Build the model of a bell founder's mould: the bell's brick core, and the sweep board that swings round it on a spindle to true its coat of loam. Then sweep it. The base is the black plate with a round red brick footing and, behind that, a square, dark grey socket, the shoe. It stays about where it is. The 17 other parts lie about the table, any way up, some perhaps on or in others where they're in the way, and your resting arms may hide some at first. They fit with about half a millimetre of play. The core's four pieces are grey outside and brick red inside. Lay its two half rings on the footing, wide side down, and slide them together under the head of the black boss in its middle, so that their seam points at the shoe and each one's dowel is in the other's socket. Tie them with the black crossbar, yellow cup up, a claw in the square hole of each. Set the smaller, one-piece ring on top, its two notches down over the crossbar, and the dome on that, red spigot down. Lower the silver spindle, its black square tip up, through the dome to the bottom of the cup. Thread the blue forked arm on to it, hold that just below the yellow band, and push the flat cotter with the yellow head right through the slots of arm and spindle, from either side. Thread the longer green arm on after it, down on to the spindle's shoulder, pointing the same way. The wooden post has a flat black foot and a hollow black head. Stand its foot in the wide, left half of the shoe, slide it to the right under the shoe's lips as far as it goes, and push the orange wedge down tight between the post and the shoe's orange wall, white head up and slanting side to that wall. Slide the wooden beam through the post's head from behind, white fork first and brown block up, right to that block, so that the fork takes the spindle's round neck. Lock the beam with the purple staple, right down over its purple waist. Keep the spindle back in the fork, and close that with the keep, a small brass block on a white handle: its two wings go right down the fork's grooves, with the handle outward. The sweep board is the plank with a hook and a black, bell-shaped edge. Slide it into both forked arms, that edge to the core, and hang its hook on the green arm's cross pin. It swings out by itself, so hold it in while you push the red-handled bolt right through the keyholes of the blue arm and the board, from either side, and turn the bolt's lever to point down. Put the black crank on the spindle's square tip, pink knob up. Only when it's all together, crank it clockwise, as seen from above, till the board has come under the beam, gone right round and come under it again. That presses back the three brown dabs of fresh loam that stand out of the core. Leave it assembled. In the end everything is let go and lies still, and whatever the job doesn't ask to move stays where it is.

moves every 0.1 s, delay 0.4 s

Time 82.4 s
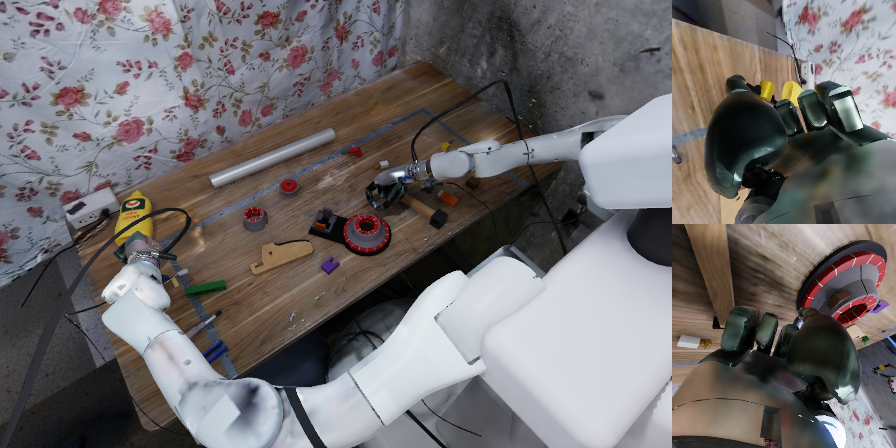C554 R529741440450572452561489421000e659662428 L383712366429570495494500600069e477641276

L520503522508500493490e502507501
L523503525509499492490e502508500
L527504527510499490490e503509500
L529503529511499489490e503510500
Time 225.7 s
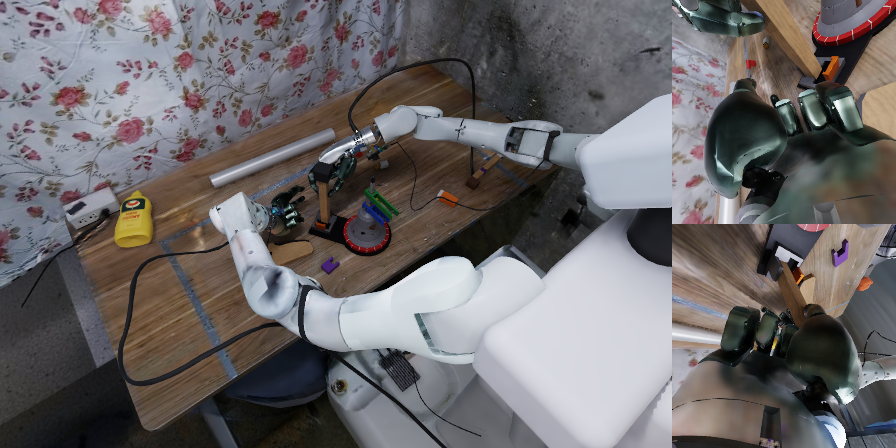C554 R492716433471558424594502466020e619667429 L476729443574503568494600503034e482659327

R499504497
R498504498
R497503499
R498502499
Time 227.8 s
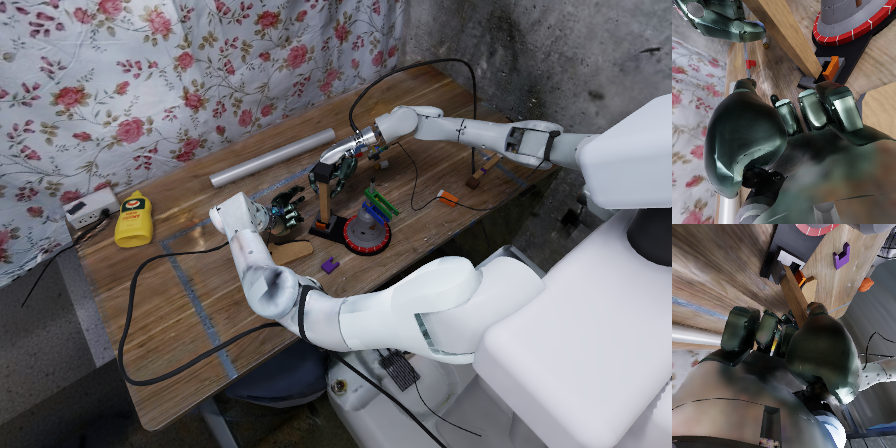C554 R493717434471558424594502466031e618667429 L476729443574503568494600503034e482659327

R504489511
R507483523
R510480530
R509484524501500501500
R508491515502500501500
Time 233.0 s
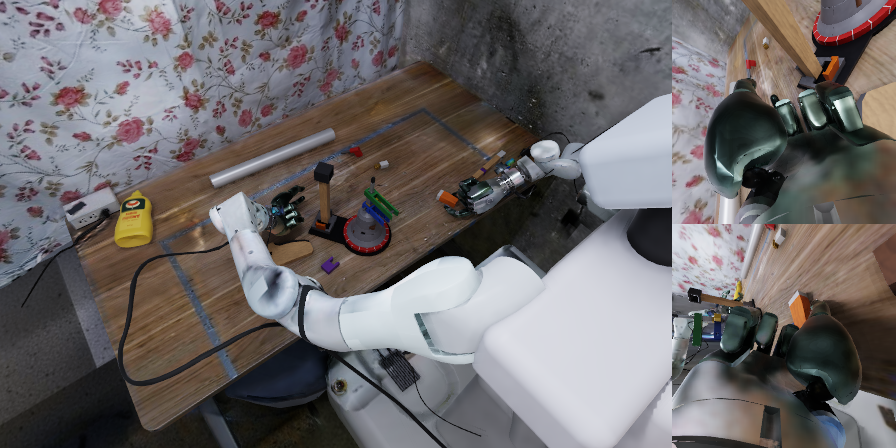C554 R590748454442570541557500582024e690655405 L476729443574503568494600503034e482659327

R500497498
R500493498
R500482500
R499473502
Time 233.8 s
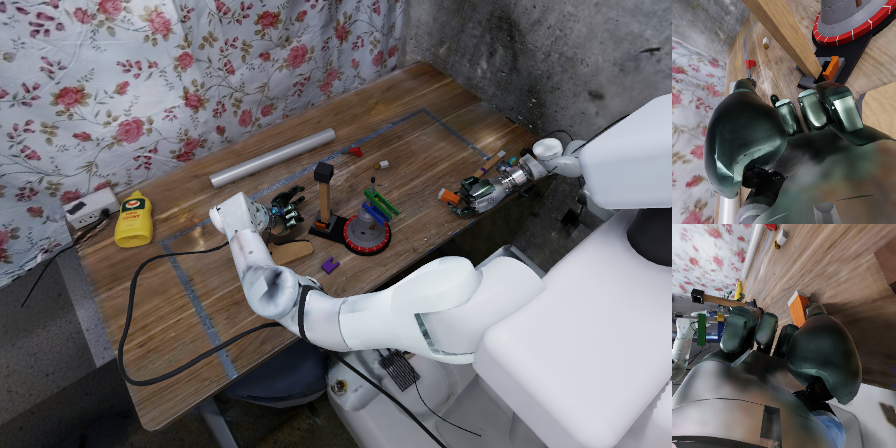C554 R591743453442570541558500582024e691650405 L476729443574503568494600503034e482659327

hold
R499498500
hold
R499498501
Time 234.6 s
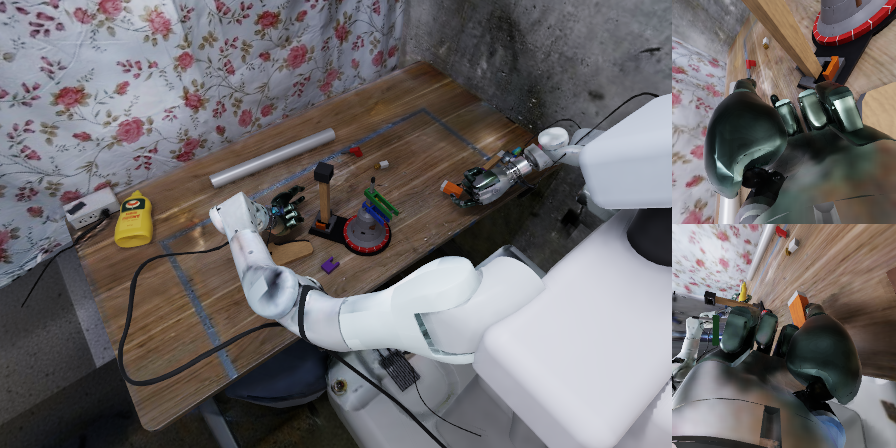C554 R590736453442570541557500582024e693643407 L476729443574503568494600503034e482659327

hold
R495491498499500500490 L498498497
R490483495498500500490 L496497495
R478470492493501501490e503496498 L494492489503498497500
R469462489488502500490e501500499 L494488484506497495500
R458453488484502501490 L494487476509495494500
R453451488481502501490 L497485472512493492500
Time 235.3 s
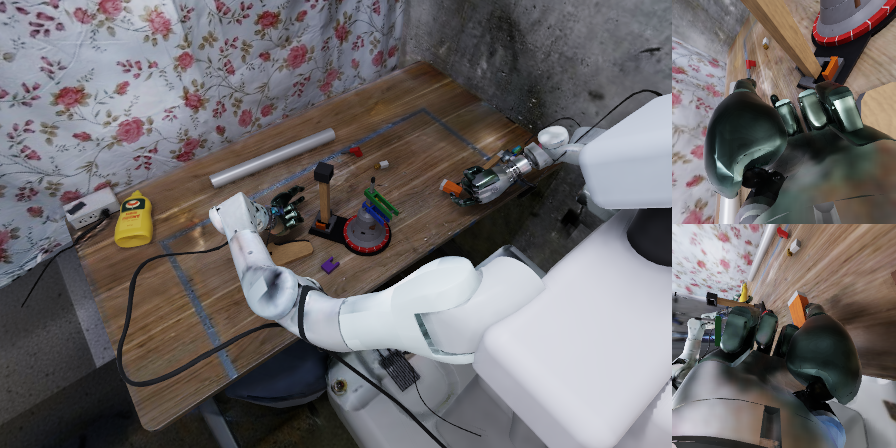C554 R588733453442571540557501582024e693642407 L475729442574503568493600503034e481660324

R452456487480502500490e482499523 L500486470512493491500
R454462485479502500490e481512521 L502489470512494491500
R451462483477503500490 L503487473513494490500
R451463484477503500490 L504487473512493490500
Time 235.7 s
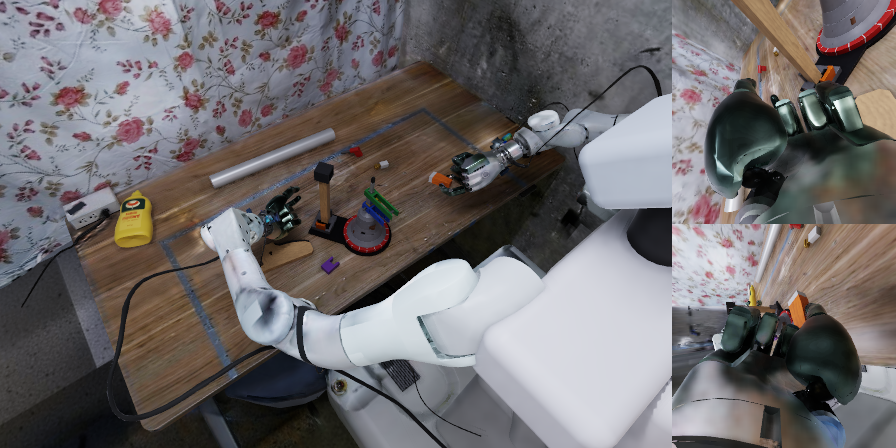C554 R571714448443579523561523575024e690640412 L473720434567484572503598519034e481663310

R450464482477502500490e464539519 L505488474512493490500
R450465483477502500490e459539518 L506487474512493491500
R449465484477503500490 L506487475512493491500
R449467484477503500490 L506487475512494491500
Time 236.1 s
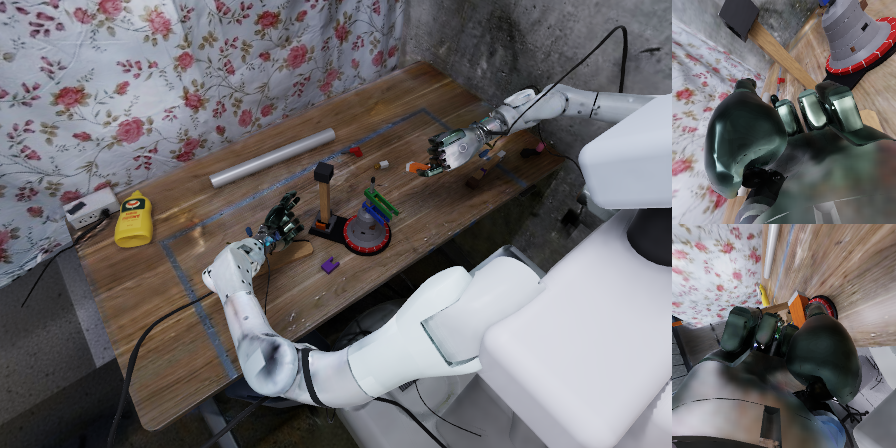C554 R552698441443582499565546560024e679647420 L473712425557462573513592537034e485668294

R450472480477503500490 L507487477512494490500
R450474478477503499490 L507486478512493490500
R449476474476504499490 L508484478513493490500
R449477472476504500490 L508484478513493490500
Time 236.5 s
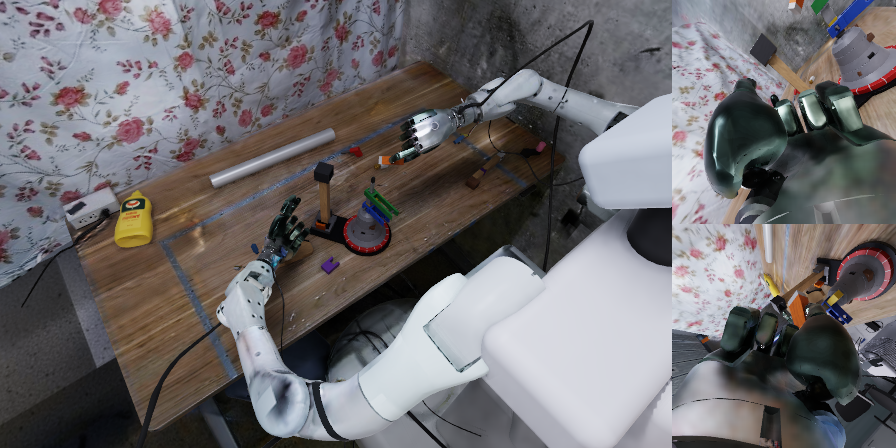C554 R533684435442578477567562541024e666658426 L475706417546445569519583553034e490671283

R450480468474504500490 L507483480513493490500
R450480467472504500490 L508482480513494490500
R452482465471504500490 L508480481513494490500
R454483465471503500490 L507479482513493490500
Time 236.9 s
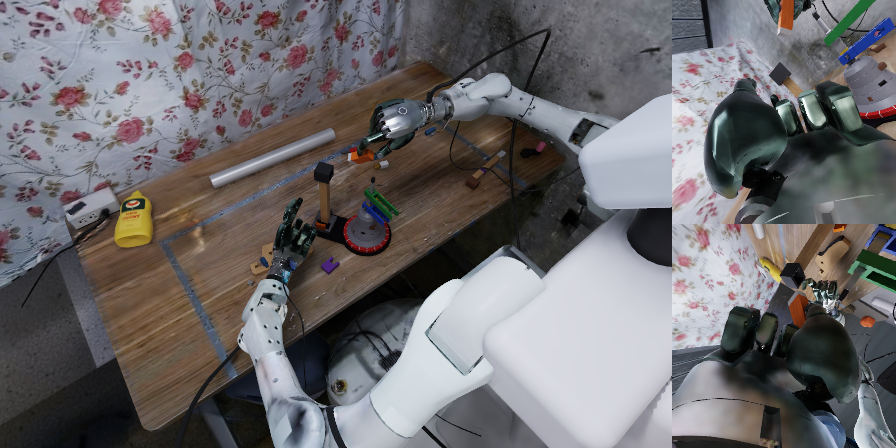C554 R513673425440566455568572514024e651666427 L477698409532427561523568569034e497674275

R459489467472503500490 L507477485512493491500
R463493470472504500490 L507477487511494492500
R478501480480503499490 L505481491508496494500
R491505488489501500490 L504486495505498496500
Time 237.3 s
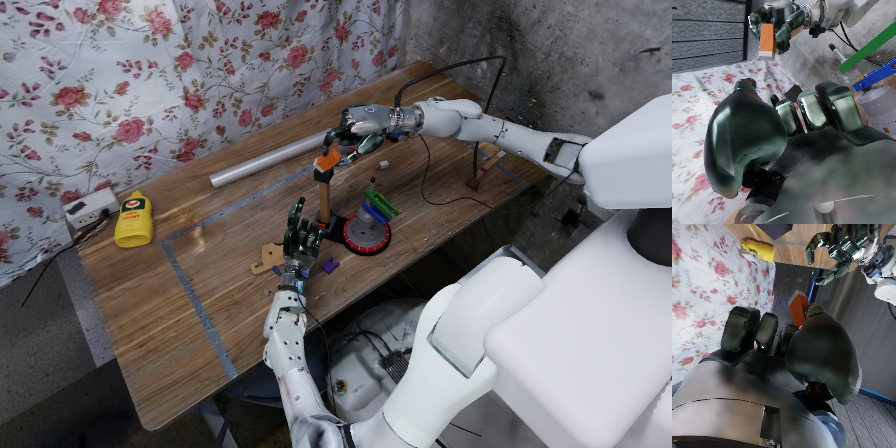C554 R492663411436540435568570476024e638677421 L480688402514413547524549584034e506679269

R499505498495501500490 L501490498503499498500
R501507499 L500493500
R502506501 L499496501
R502504501 L500497501
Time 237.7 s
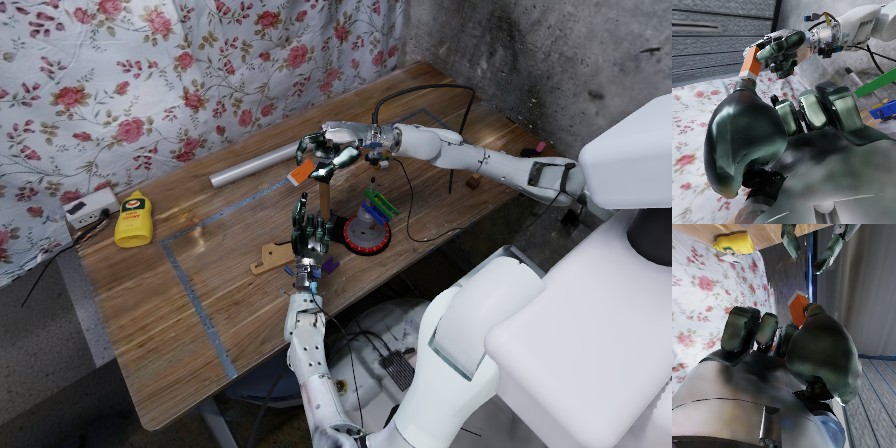C554 R484663405434524429567562458024e632683414 L482682399506408539523539589034e511681267

R501502501
hold
hold
hold
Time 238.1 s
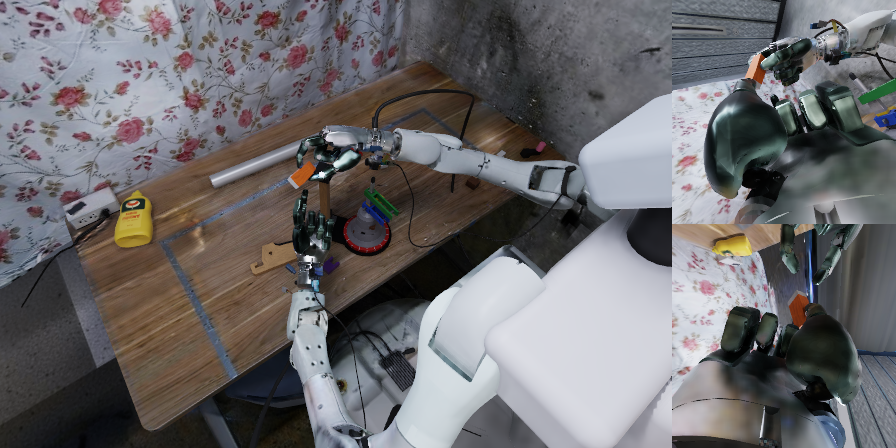C554 R485665404433523429567561457024e632684413 L482680399506408538523538589034e511681267

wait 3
L499493502
L499486504
L500478507500499501500
L501475508
L502477507
L502482506
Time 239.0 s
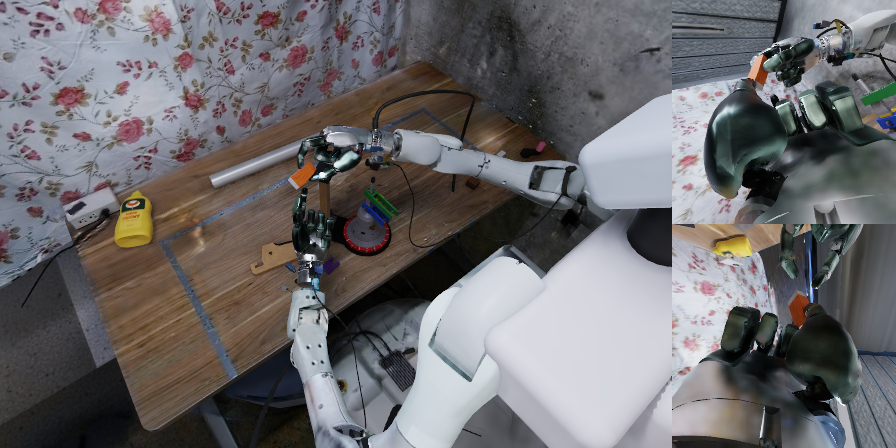C554 R485665405433523429567561457024e632684413 L481677400505408538523538590034e511681266

L501488504
L500490503
L500494502
L500497501
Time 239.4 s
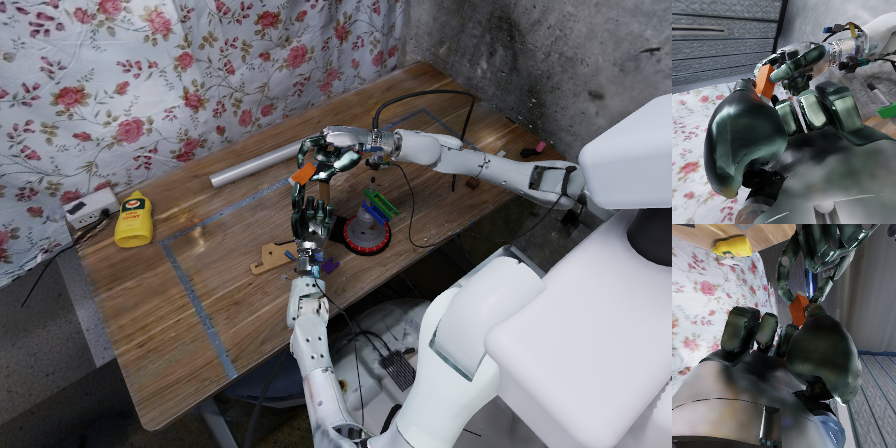C554 R485665405433523429567561457024e632684413 L482669403505408538522538590034e511680266

L500499501500500500465
L500499501500500500465
L500499500501500500486
L500499500501500500486
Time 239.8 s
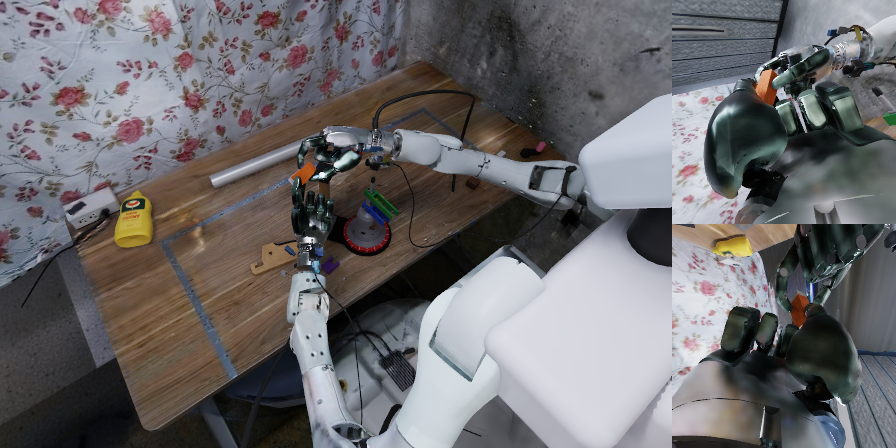C554 R485665405433523429567561457024e632684413 L482668404505408538522538590034e511680266

L500499500500500500486
hold
hold
hold
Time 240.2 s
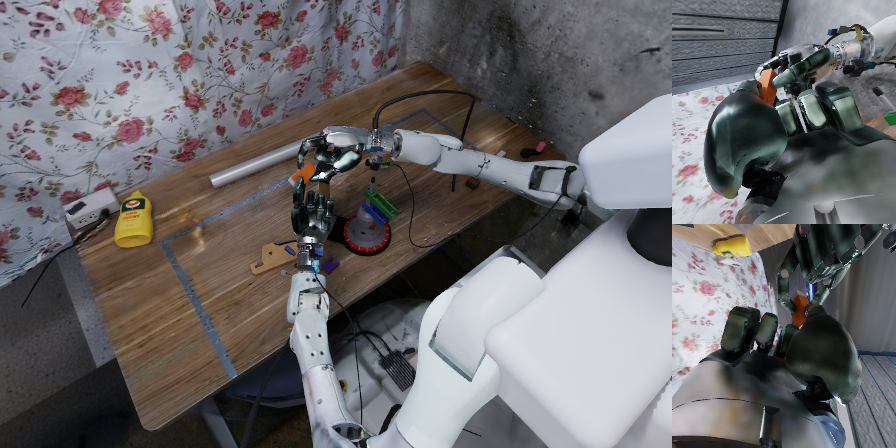C554 R485665404434523429567561457024e632684413 L482668404505408538522538590017e510680266

hold
R500501500500500500524
R500501500500500500524
R500501500500500500518
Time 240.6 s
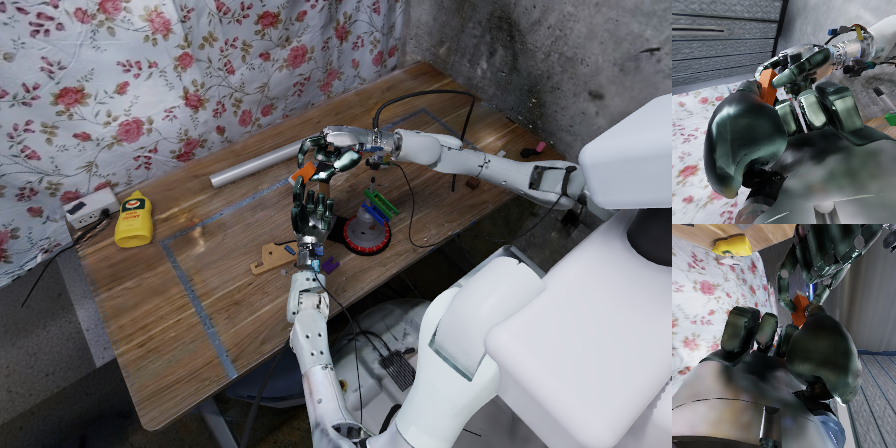C554 R485665404433523429567561457024e632684413 L482667404505408538522538590017e510680266

hold
hold
hold
hold
R507498506
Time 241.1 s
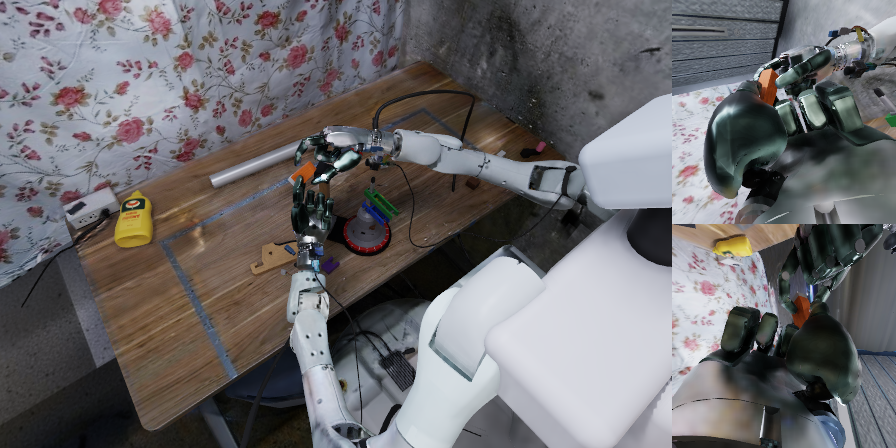C554 R485665405433523429567561457042e633683413 L482667404505408538522538590017e510680266

R513495513
R522492524
R527489528
R521492523 L500498501499500503490
R512495513 L501495501498499506490
R509503512500502499500 L501499503494498514490
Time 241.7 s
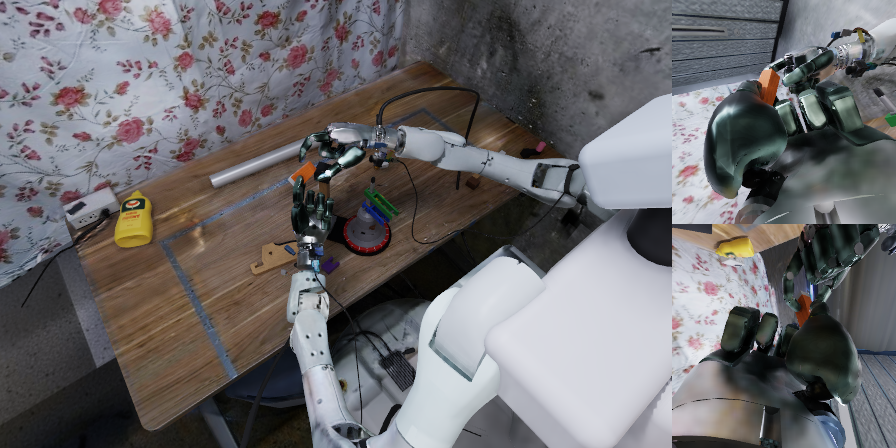C554 R491663411434523429567560457042e637682415 L482667404505408538522538590017e510680266

R510510517501503498500 L502505504492498521490
R510517521501505497500 L500512505490497525490
R510521523501506497500 L500516506489497526490
R509526523501506497500 L500518506489497526490
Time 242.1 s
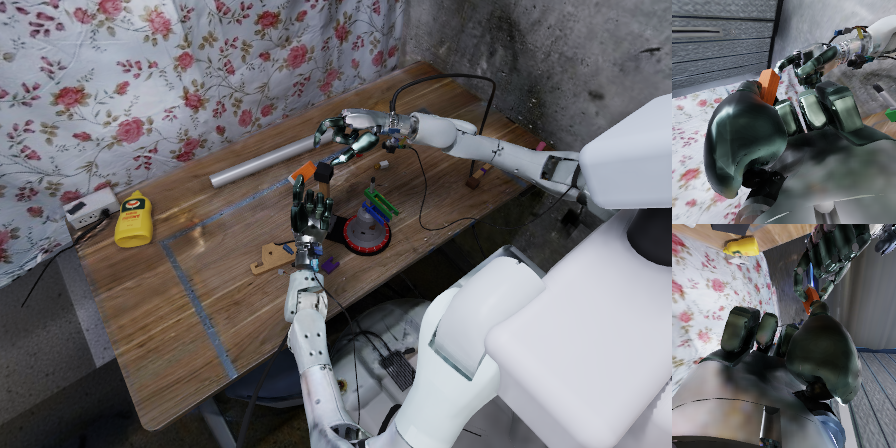C554 R496662417433523430567560456042e641680417 L483667405513410542517544588017e508678265

R508527523501506497500 L502519506489497526490
R508527521501506497500 L502521506489496526490
R508528520501506496500 L503521506489497526490
R508529519501506496500 L504522507489497526490
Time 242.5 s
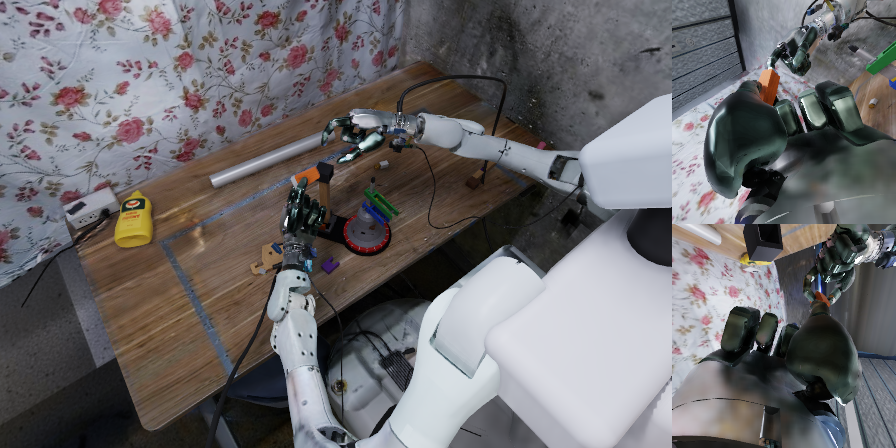C554 R499670426429527435566559452042e646680416 L483674407542429556494560580017e503673263

R508529520501506497500 L504522507489497526490
R507531518501507497500 L505524507489498526490
R506532517502507496500 L506524508489498526490
R505533514501506496500 L506524509489497525490
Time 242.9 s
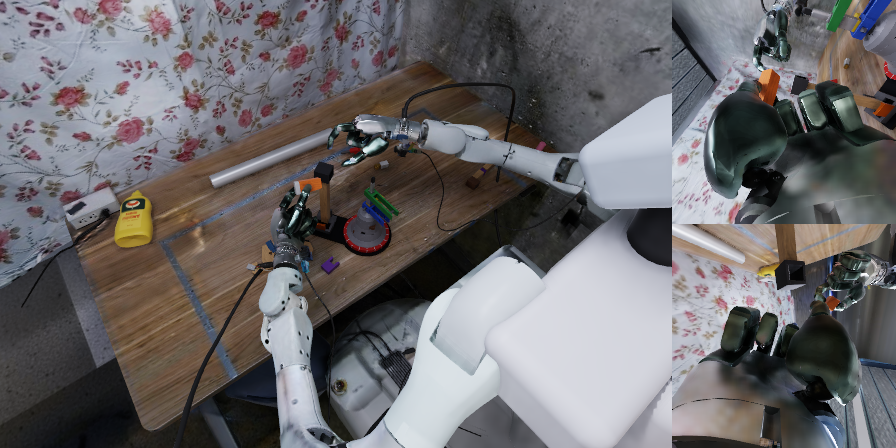C554 R502681433425532442564557448042e649680415 L483684410560459569466565568017e499667262

R504533513501506496500 L507523510489498525490
R501536509501507496500 L508525510489498526490
R499535506501507496500 L507525511489498526490
R497535504500506496500 L509525512489498525490
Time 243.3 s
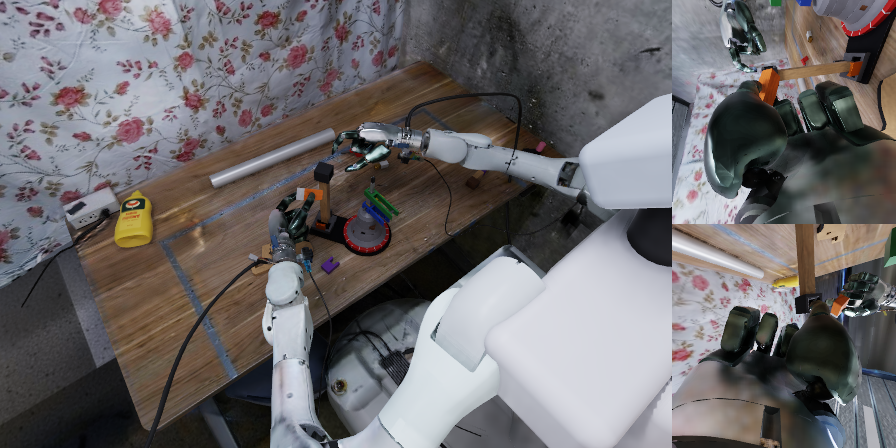C554 R505693441422537450562555444042e651681412 L484695412565496576439557555017e495663262

R496535505500506497500 L509525513489498525490
R493535506501506497500 L510524514490498524490
R492536507501506496500 L510523515491498522490
R489533508500506496500 L511524516492499520490
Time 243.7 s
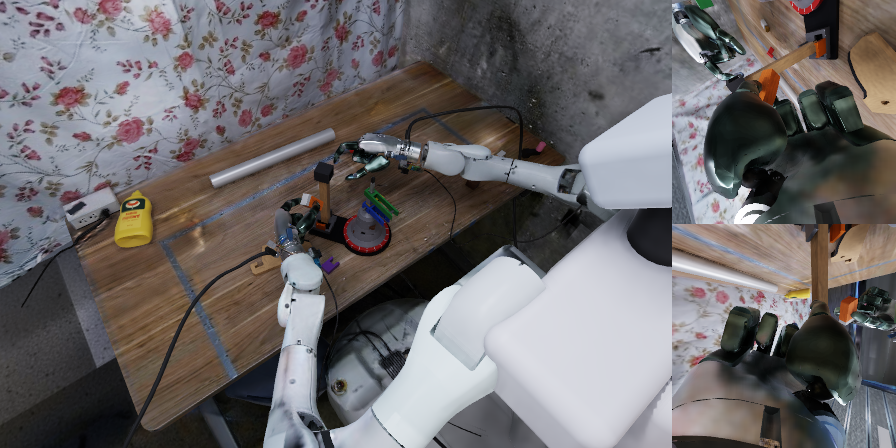C554 R505708445419543459559553439042e650684409 L485709416554537576417536542017e492664267

R487531509500506497500 L511524516492499519490
R488524507501504498500 L511522516493499515490
R491518506501503498500 L510520516495499511490
R493509505 L507513513498500506490
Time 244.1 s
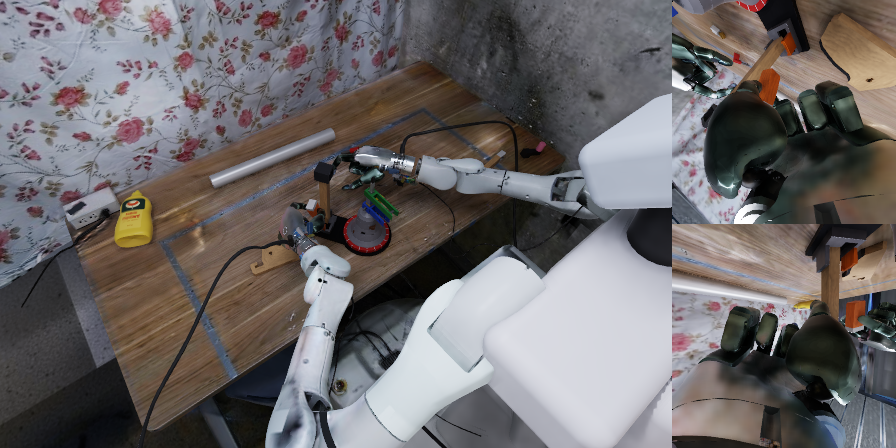C554 R501722448418547467556552435042e645686407 L487720420535562570407512535017e493670276

R495504502 L505509509
R496502501 L502503505
R497501499 L501501504500500501490
R498499498 L501499503
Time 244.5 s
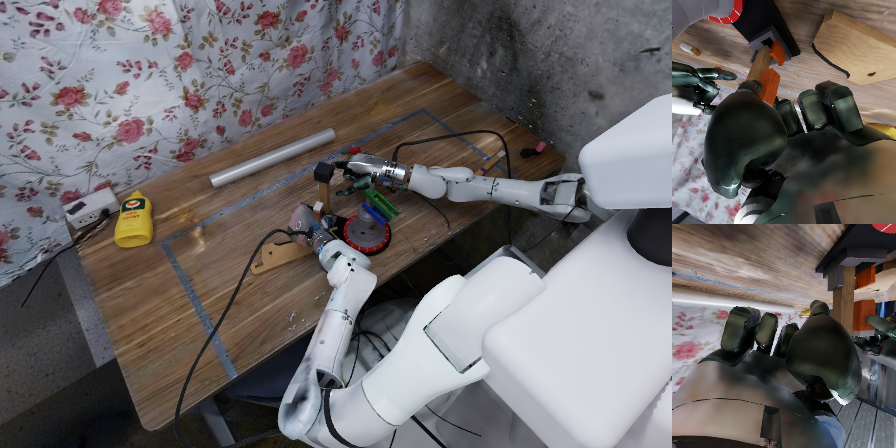C554 R498728450418549471555551434042e640687406 L490727424525570567406502534017e494676283

R498499498 L500499502
R498499499 L500498502
R498499499 L500498502
L500498502
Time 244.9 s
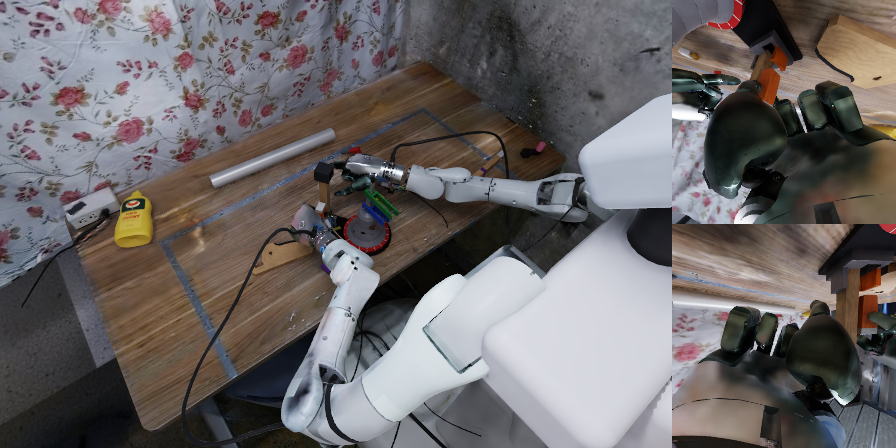C554 R498729451418549471554551433042e639687406 L490728425525571566406501534017e495677285

L500498502
hold
hold
hold
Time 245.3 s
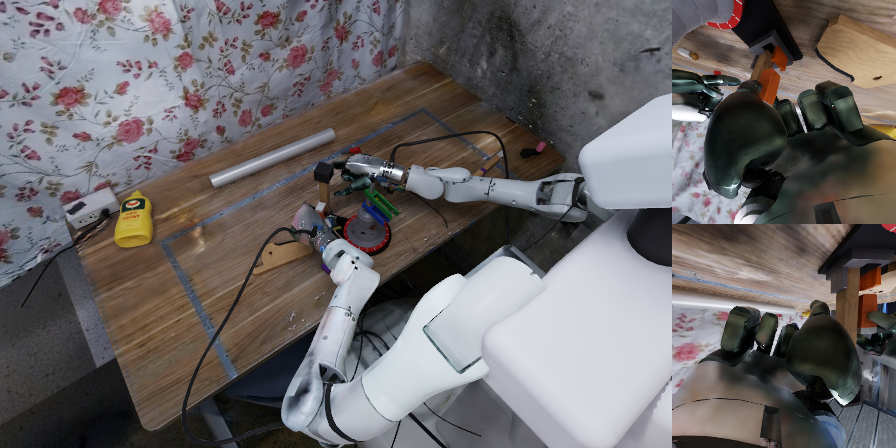C554 R497728451418549471554551434042e639687406 L490728425525571566406501534017e495677286

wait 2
L501500500500502501490
L501502502
L501504503
L501503503
L502501502
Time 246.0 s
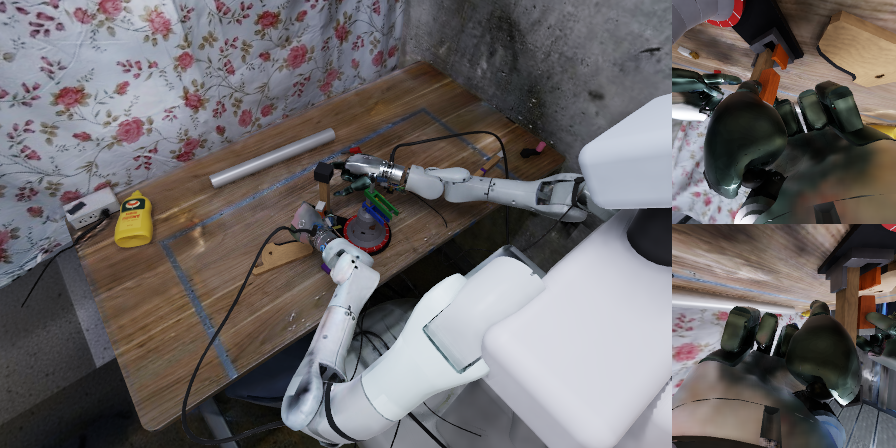C554 R497728450418549471554551434042e639688406 L490728426525571566406500535017e495677286

L501502501
L501504501
L501506501
L501507501
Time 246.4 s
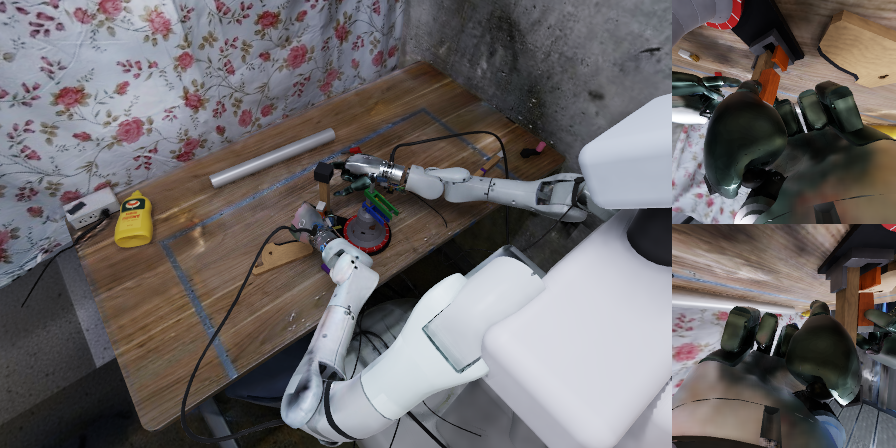C554 R497728450418549471554551434042e639687406 L490729427525571566406500535017e495677287

L501505500
L501503500
hold
L500502500
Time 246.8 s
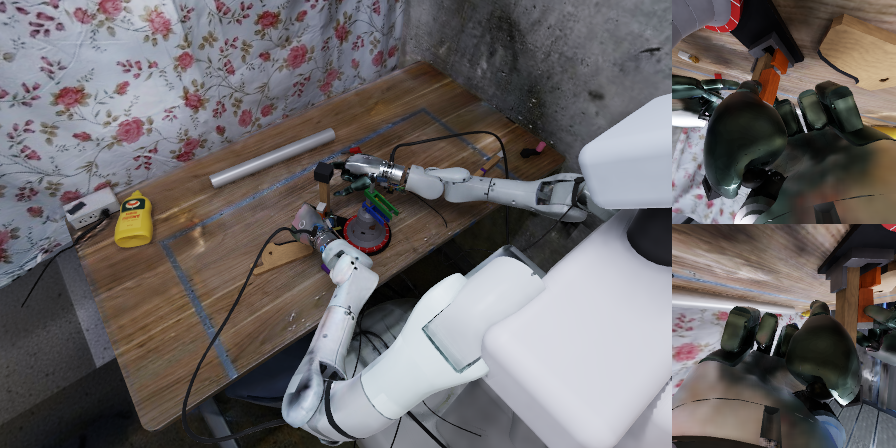C554 R497728450418549471554551434042e639687406 L490731427525571566406500535017e495678287

hold
L499500500
hold
L498500501
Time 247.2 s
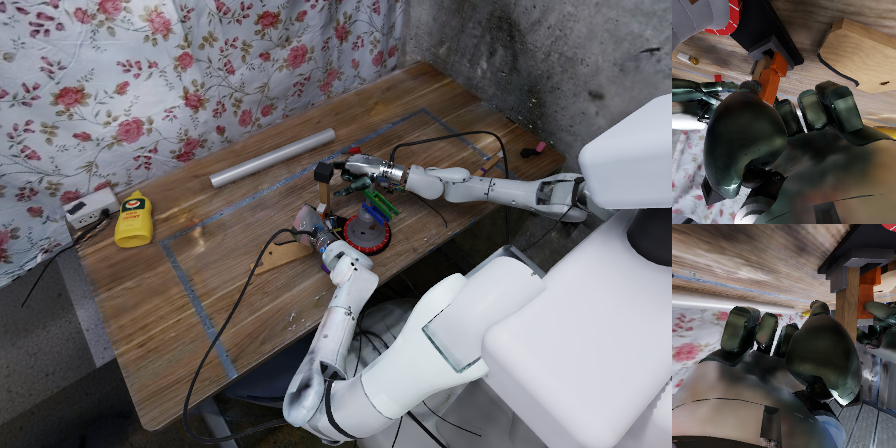C554 R497728450418549471554551434042e639687406 L491732427525571566406500535017e495678287

L499500500
L500500500
hold
L501500499
hold
L502500499
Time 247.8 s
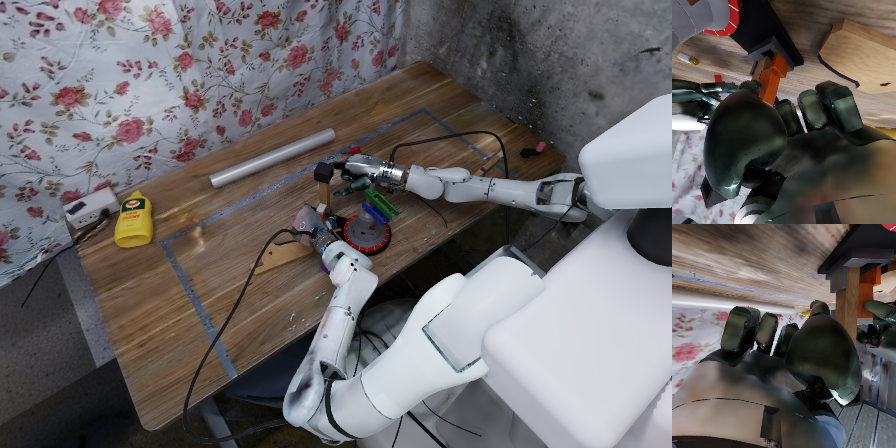C554 R497728450418549471554551434042e639688406 L491732427525571566406500535017e495678287

L501500499
hold
L500501500
hold
L500503500
L500506500
L500506500
L500505500
L500502500
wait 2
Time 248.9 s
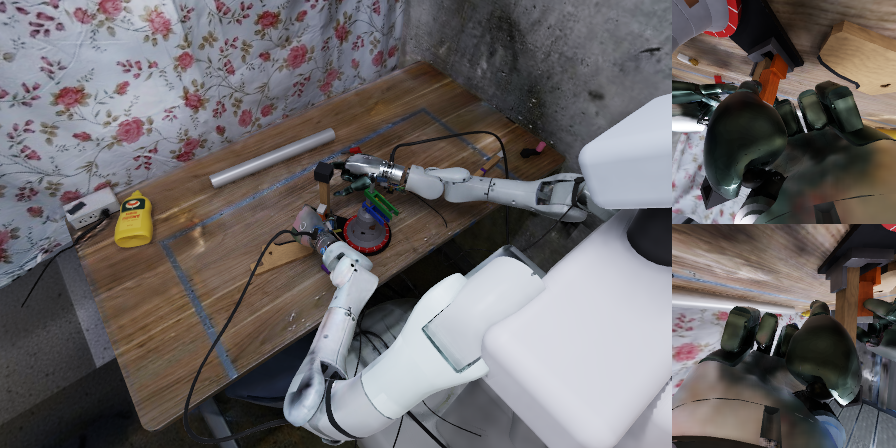C554 R497728450418549471554551434042e639688406 L491733427525571566406500535017e496678287

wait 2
L500500499501500500490
L500503500
L500508499
L500507499
L500506499
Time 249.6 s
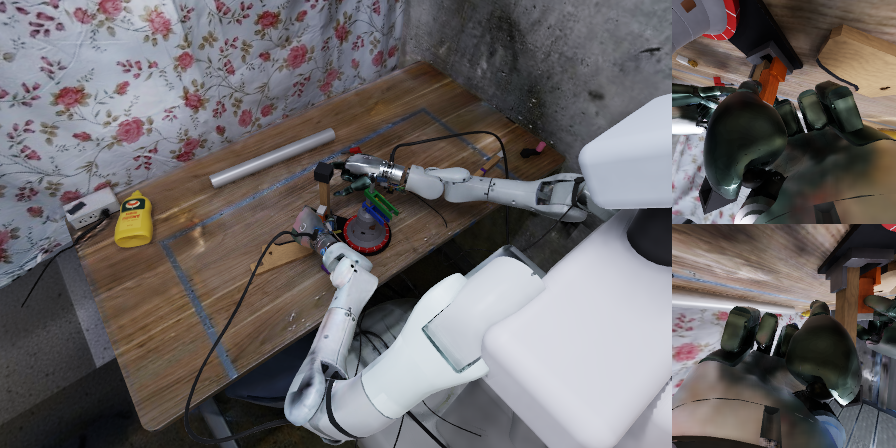C554 R497728450418549471554551434042e639688406 L491733427525570566406500535017e496679287

L500504500
L500505500
L500506500
L500507500
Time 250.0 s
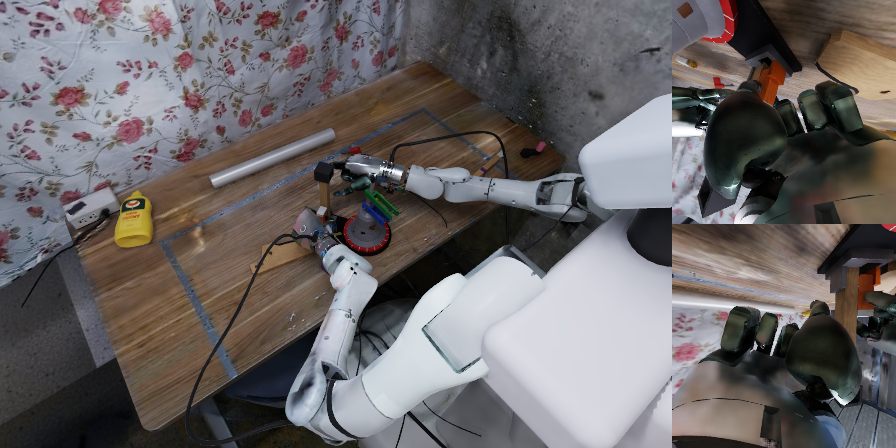C554 R497728450418549471554551434042e639688406 L491735427525570567406500535017e496679288

L500508501
L500506500
L500505499
L500505499
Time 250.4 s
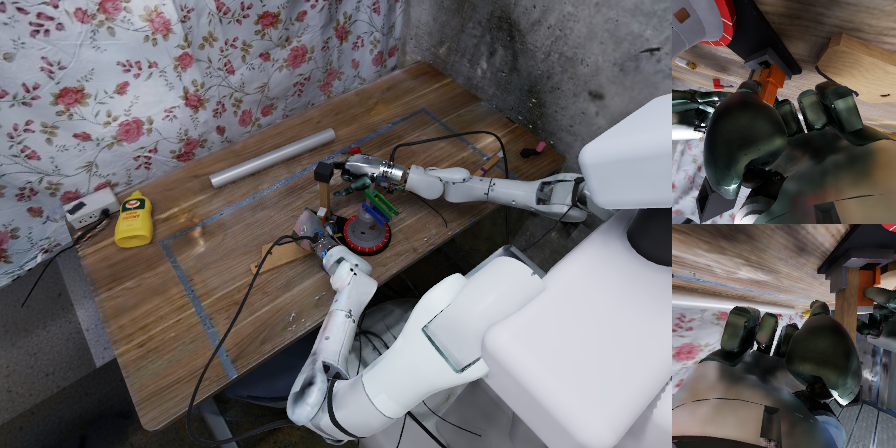C554 R497728450418549471554551434042e639688406 L491737427525570567406499535017e497680288

L500505499
L500504499
L500504499
L500504498
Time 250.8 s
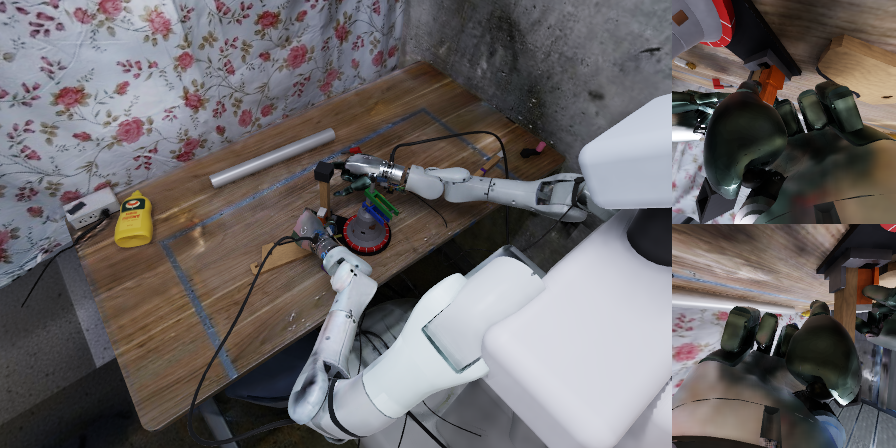C554 R497728450418549471554551434042e639688406 L491737428525570567406499535017e497680288

L500504498
L500504499
L501504499
L500504498
L500504498
L500504499
L500502499
L500501500
L500501500500500500517
L500501500500500500517
L500501500500500500512
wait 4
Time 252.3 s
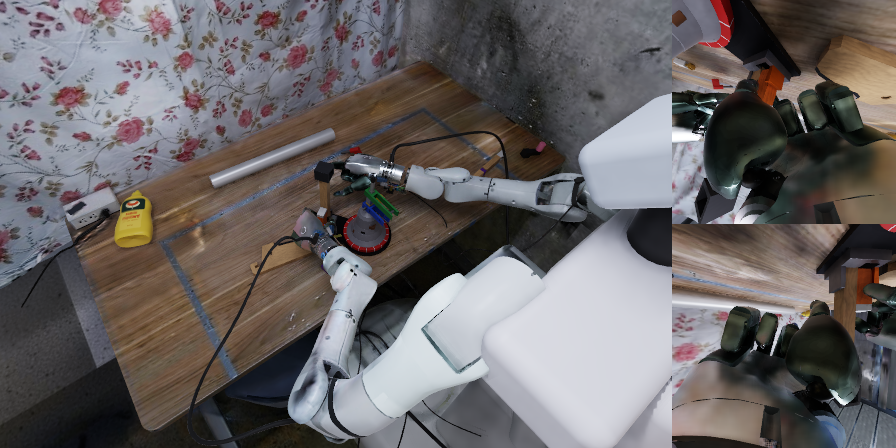C554 R497728450418549471554551434042e639688406 L491737428525570567406499535028e497680288

L498494495
L496489489
L493481481
L491477476
R506497501 L493484484
R511494503500501499500 L497494493
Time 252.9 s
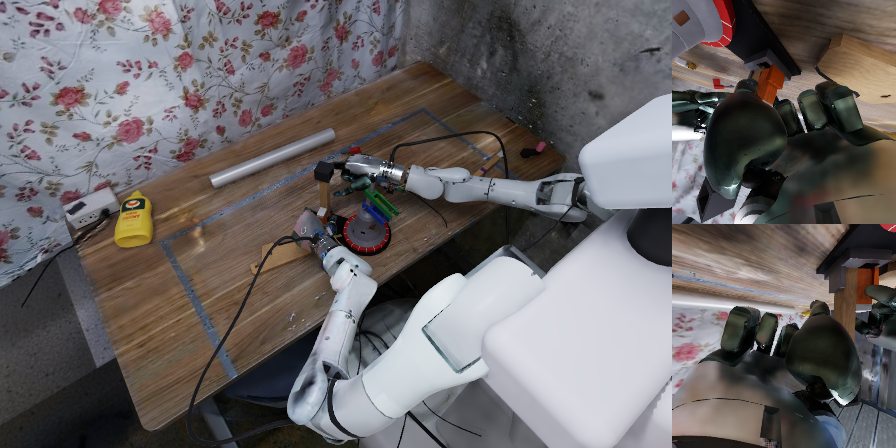C554 R497728450418549471554551434042e639687406 L490735426525570567407499536028e496678286

R530492510500501495500 L501501498
R544490515501501493500
R556490521502502492493
R558490518501502491493
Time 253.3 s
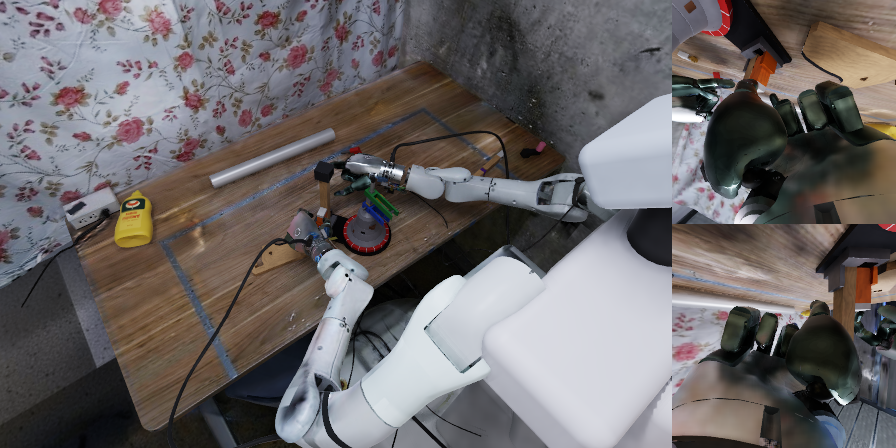C554 R499728451418549471555551433042e643687406 L488729421525570567407499535028e493674281

R560493519501501490500
R560493519502501490500
R560496519502501489500
R560497518502502489500
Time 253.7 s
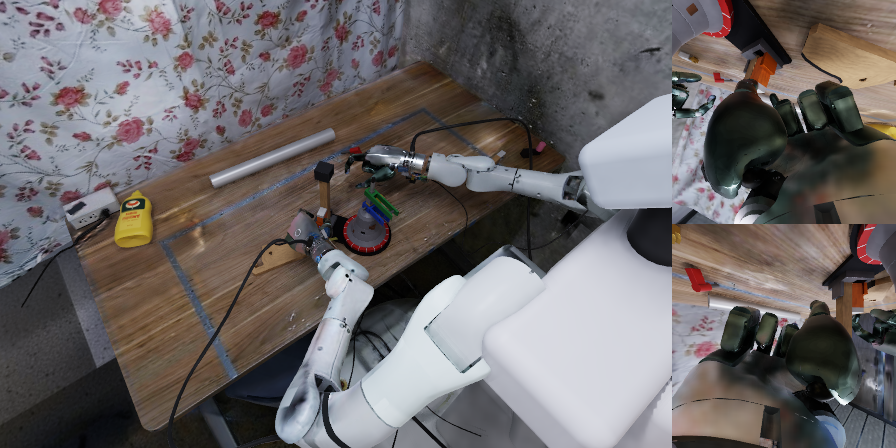C554 R522725458425560472560543432037e660680407 L488730420525570567406499535028e493674281

R560498520502502489500
R561499519502501489500
R561500519502501489500e529457503
R561501519502501488500e525459500
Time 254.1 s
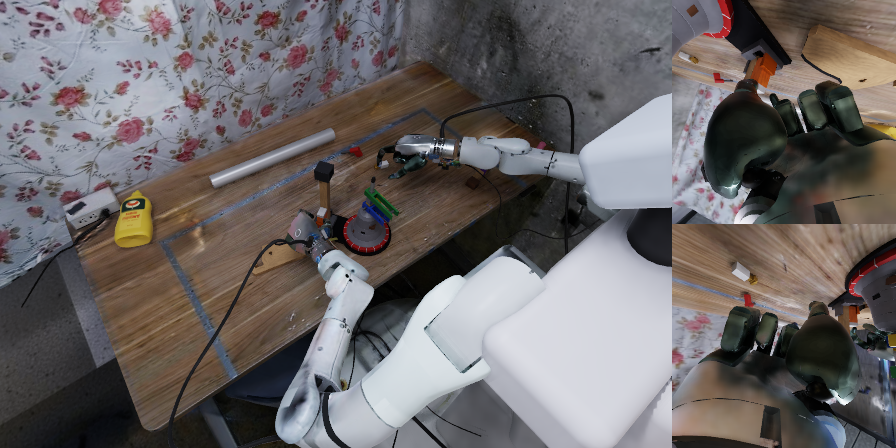C554 R543724465434570474564536432037e675670408 L488730420525570567406499535028e493674281

R561502519502501488500
R562502520502502488500
R562503521502502488500e515486487
R562503521501502488500e513497484
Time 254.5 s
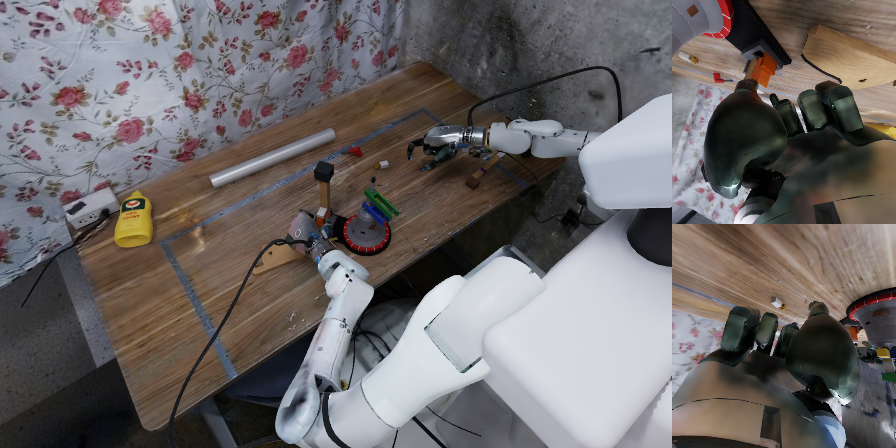C554 R571725473447581477568526432037e687654408 L488730420525570567406499535028e493674281

R562504522501503489500
R562503523502502488500
R562508521502502488500
R562509521502502488500e504500494
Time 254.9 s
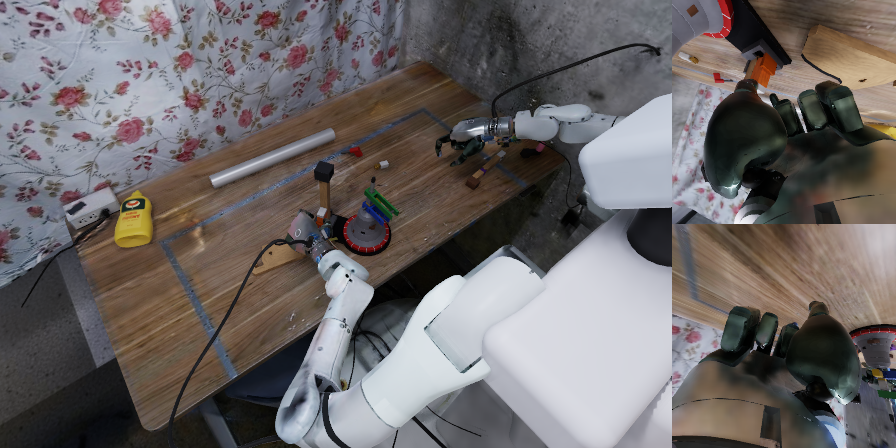C554 R595728480461590479571515431037e693646405 L488730420525570567406499535028e493674281

R550512516501502490500e502505495
R537511512501502493500
R520508507501501496500
R510507503
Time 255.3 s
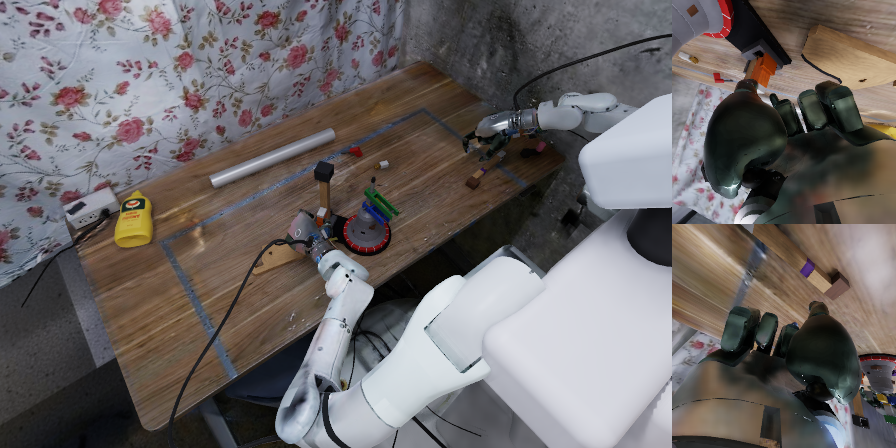C554 R616731486474595482571506430037e696645403 L488730420525570567406499535028e493674281

R503505500
R501504500e498508498
Re499507498
hold
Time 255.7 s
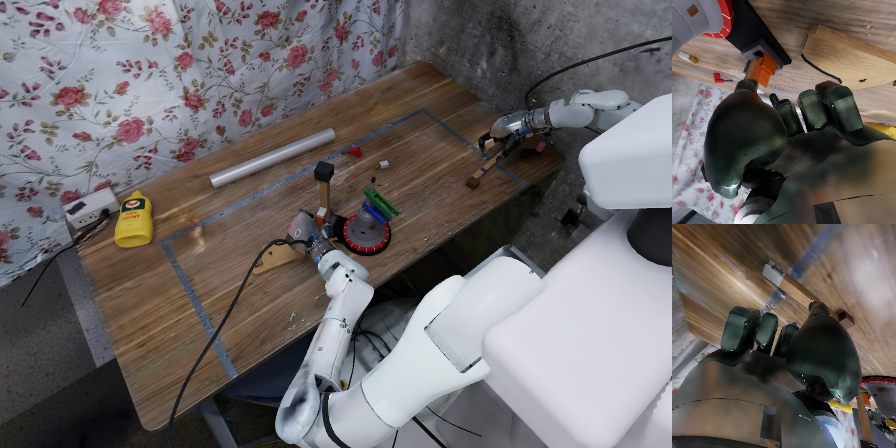C554 R626734490480596483570502428037e696646402 L488730420525570567406499535028e493674281

hold
hold
hold
R499507498
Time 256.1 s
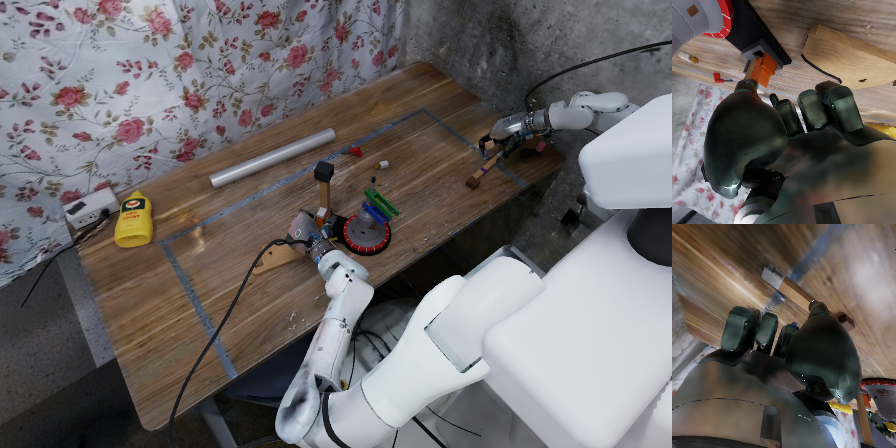C554 R626735490480597483570502428037e695648401 L488730420525570567406499535028e493674281

R497514497
R496522495
R496526495499501499500
R496523495
R496517496
R498512498
